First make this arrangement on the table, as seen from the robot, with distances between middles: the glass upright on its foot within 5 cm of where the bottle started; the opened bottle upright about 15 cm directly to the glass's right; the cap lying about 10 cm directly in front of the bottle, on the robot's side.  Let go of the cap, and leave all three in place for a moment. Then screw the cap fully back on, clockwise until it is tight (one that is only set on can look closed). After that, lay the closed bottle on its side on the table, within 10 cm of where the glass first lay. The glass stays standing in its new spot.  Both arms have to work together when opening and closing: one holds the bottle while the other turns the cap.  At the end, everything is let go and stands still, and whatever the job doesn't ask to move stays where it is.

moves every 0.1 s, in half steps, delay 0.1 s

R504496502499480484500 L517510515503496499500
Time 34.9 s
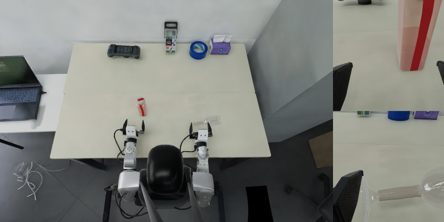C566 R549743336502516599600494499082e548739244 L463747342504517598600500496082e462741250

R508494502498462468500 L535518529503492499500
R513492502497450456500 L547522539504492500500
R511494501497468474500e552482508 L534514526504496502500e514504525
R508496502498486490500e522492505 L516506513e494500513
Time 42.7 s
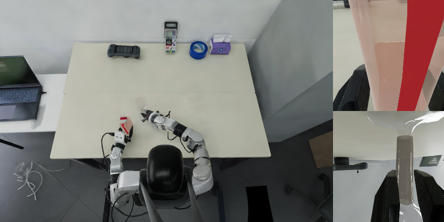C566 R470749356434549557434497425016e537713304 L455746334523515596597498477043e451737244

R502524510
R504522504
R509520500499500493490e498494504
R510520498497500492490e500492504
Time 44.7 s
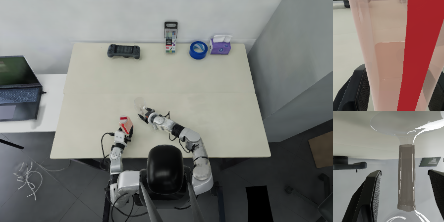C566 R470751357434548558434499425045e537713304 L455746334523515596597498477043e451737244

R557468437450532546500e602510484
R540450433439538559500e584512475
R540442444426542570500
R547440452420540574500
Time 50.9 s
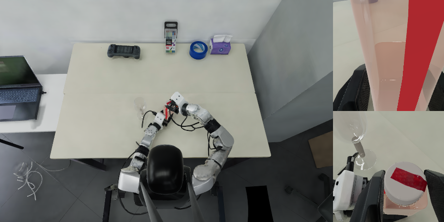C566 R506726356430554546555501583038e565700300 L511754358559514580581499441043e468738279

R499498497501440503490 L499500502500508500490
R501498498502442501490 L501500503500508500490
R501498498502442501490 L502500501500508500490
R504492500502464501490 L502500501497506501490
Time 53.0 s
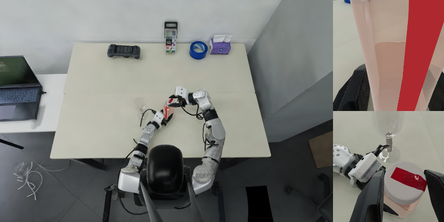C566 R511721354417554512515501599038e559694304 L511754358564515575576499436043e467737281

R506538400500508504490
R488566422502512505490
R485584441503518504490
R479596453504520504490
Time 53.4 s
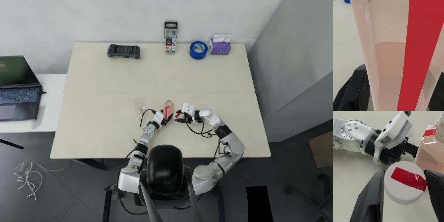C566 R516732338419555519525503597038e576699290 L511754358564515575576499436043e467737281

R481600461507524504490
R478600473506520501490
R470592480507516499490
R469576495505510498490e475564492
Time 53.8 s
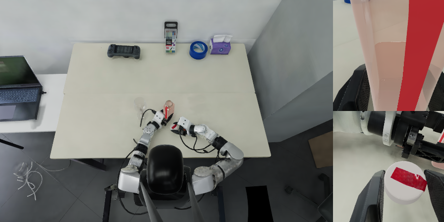C566 R513749331421553529537504593038e578707285 L511754358564515575576499436043e467737281

R474566503504508497490e471558495
R485548508504506497490
R496538509504504497490
R498522504503502499523 L498500499502500501517
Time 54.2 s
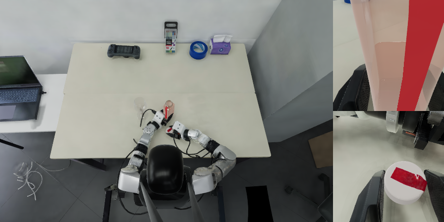C566 R508761331422553534541503591037e573717284 L511754358564515575576499436043e467737281

R499514497503500499523 L498500499500500500517
R499508493501500498519 L500500500501500498514
R497506492 L499492502
R497504492 L498490504
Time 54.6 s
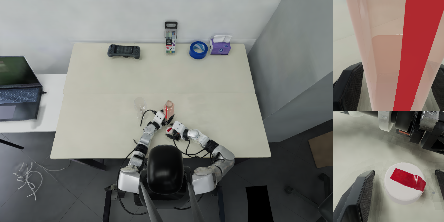C566 R508763332423553535542501591059e572718284 L511756357564517575576498435058e467737280

R496504491 L500486504505500498500
R497502496 L501492503
L501492503
L501494503
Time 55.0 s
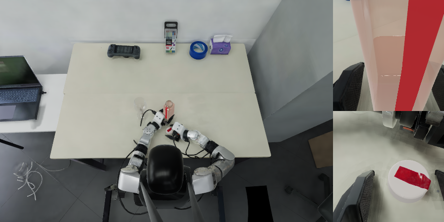C566 R508763331423554535542501591059e572719284 L511755357564516575576498435058e467737280

L502496501
hold
hold
hold
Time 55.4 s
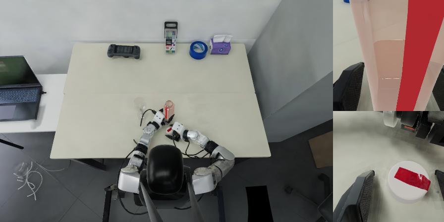C566 R507763331423553535542501591059e572719284 L511754358564515575576499435058e467737281

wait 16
R501500503500498500460 L500500500500500500460
R504502506500500500460 L498500499500500500460
R519474503502498501460 L500500500500500500460
R530444497502498501463 L500500500500500500460
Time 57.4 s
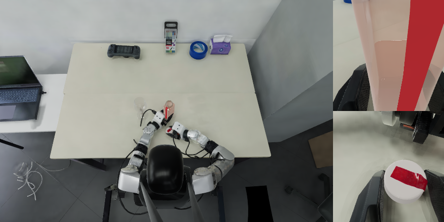C566 R508763331423554535542502591038e571719284 L511754358564515575576499435043e467737281

R534418499501490503463 L499500502500500500460
R529408505498484504463 L500500500500500500460
R528400521498476504490
R530396529496470503490
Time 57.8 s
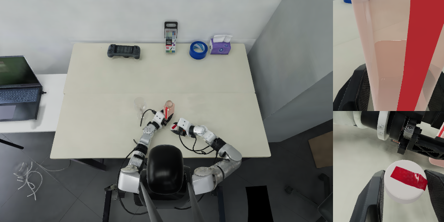C566 R514750333421554530535499594037e576710284 L511754358564515575576499435043e467737280

R531398540496470503490
R537402548495472502490
R528414559495478502490
R520426566497484501490
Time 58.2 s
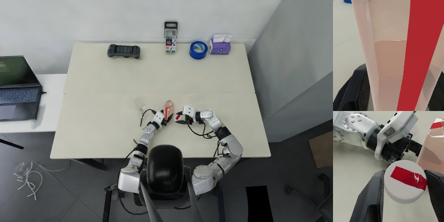C566 R518731340416552513515500599037e574701292 L511754358564515575576499435043e467737280

R515446577
R511456584
R513478558497506496490
R522494531498508495490
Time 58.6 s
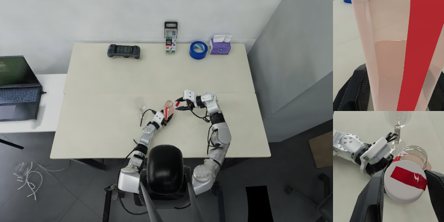C566 R517720352414551506508501600037e562696303 L511754358564515575576499435043e467737280

R521502508499504497490
R507498504
R501496503
R501496503
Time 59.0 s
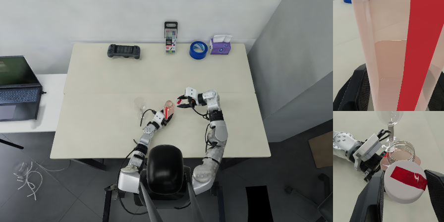C566 R519720355415552507510502599037e559695305 L511754358564515575576499435043e467737280

R501496503
hold
hold
hold
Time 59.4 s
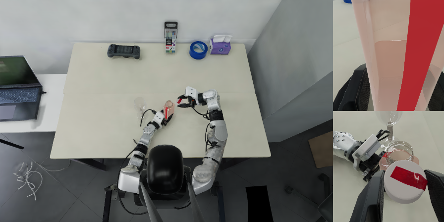C566 R519720355415552508510501599037e558695305 L511754358564515575576499435043e467737280

hold
R472500502
R445502503
R436504503
R443504503
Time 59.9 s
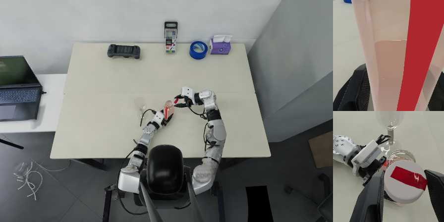C566 R513720355415553507509501600037e557695305 L511754358564515575576499435043e467737280

R463504502
R477504502
R490508502
R495512502
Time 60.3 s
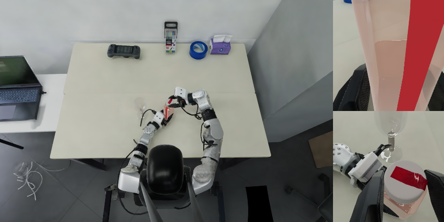C566 R507722355416553507509501600037e554696306 L511754358564515575576499435043e467737280

R499518502
R500524500
R502518501
R501510498
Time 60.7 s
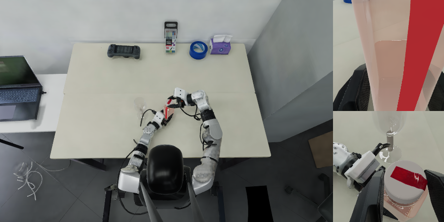C566 R507724356415552508510501600037e554697306 L511754358564515575576499435043e467737280

R501506498
R501504498
hold
hold
hold
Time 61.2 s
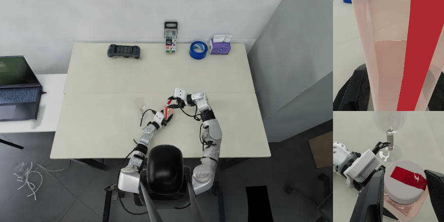C566 R507725356415552508510501599037e554698306 L511754357564515575576499435043e467737280

hold
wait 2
R500508500
R500516500
R499514502500520500490 L499500502500496500490
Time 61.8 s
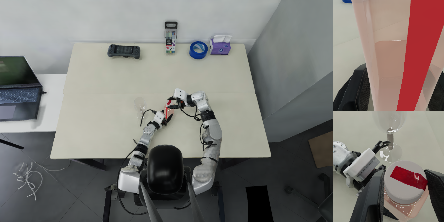C566 R507726356415552508510501599037e555698306 L511754357565515575576499435043e467737280

R501506503501540498490
R497506501496554498490 L497500501500492500490
R498506499496558500490 L497500501500492500490
R502504501496560500490 L497500501502492501490
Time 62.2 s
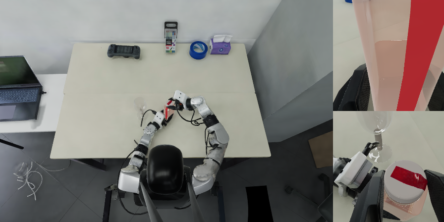C566 R507726356418552524527499596037e561700303 L511754358563515576577498436043e467737280

R503504499496560500490 L499500502502492501490
R504506500494560499490 L500500500502492501490
R507504499496558500490 L500500500499492502490
R509504500496558500490 L500500500499494502490
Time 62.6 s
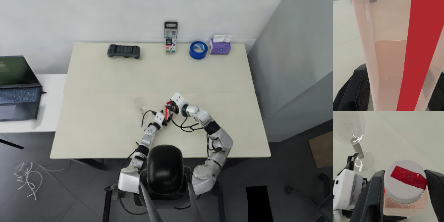C566 R506726357434552554563499578037e565704299 L511754358559515580581498441043e468738279

R509504500496558500490 L501500498500494500490
R509504500496558498490e462550503 L503500499502492501490
R510504498496558498490e453550503 L502500501502492501490
R513504500496560498490 L502500501502492501490
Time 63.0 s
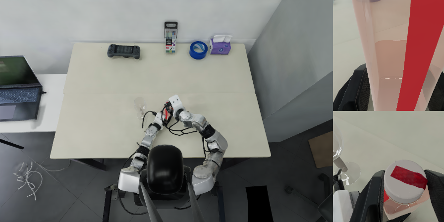C566 R506726357457552574586499551037e561711299 L510754358555515582583498444043e469738278

R513502497496558500490 L503500499501494503490
R512502499497558501490 L501500498499492502490
R513502500499560502490 L501500498499492502490
R513502502500540500490
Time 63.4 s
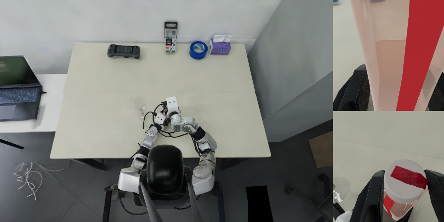C566 R507726357484553583598499520038e552717300 L510754358552515584585498448043e470739277

R511502501500520500490
R508502502501508498490
R506502501501506498490
R506502501
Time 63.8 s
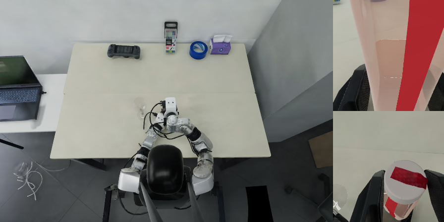C566 R507726357492553584600500509037e548719300 L510754358551515585586498449043e470739277

R506502501
R506502501
R504502500
R504500500
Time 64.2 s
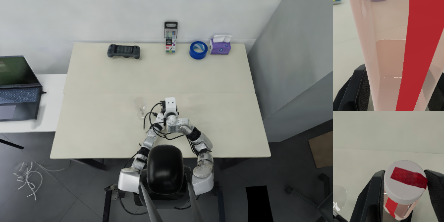C566 R507726357493553585600500508037e548719300 L510754358550515585586499449043e470739277

R504500500
hold
hold
R502500501498500499540 L500500500500500500522
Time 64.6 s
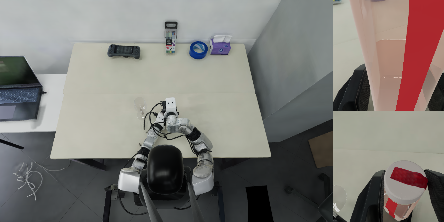C566 R507726357494553585600499508037e548719300 L511754358550515585586499449043e470739277

R502500501500500500540 L500500500501500498522
R497500501499498502538 L500500500500502500518
R492496498501496503518
R494494499
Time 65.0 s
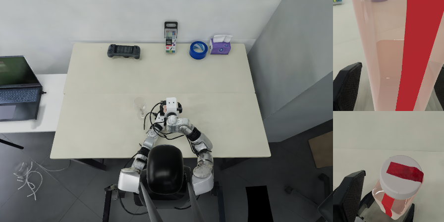C566 R509727357497554584600498505079e548719300 L511754358550515585586499450063e470739277

R494496499
R496498500
hold
R496496500505474503500 L482496473
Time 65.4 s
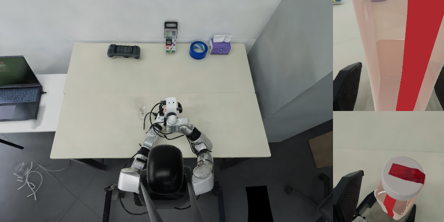C566 R508727357495553585600499506081e549719299 L510754358550515585586499449063e470739275

R494494499513448506500 L465490444
R495494497517432506500 L455480428
R489492495518428509500 L456472431
R487494495518428509500 L453470438504506497500
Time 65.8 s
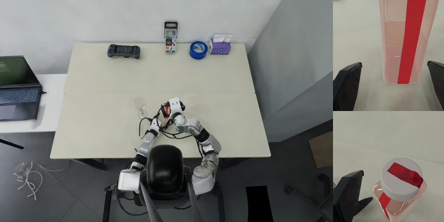C566 R508726357468547582593501536081e558717297 L503754349549517586587499450063e465741266

R488500496518432509500 L451472442502506496500
R492516498517442511500 L447476444502506496500
R500530500514450512500 L442478446
R501548503516462513500 L461484467
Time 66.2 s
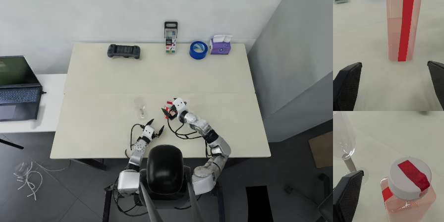C566 R506728356434537566572503570081e566715293 L494751338552516584585500447063e459741255

R504560504516470513500 L484486487
R504568504515476514500 L495492497
R504570502515476514500 L496498498
R506546501512486508460 L497500496
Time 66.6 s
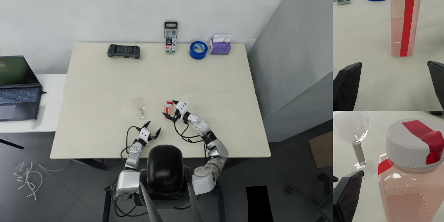C566 R505738356420525554556503583081e565720291 L491749335553515583584499446063e456740252

R510524503506494501460 L497502496
R507508499501498498460 L496502498
R503506499498500499460
R503506499498502499460
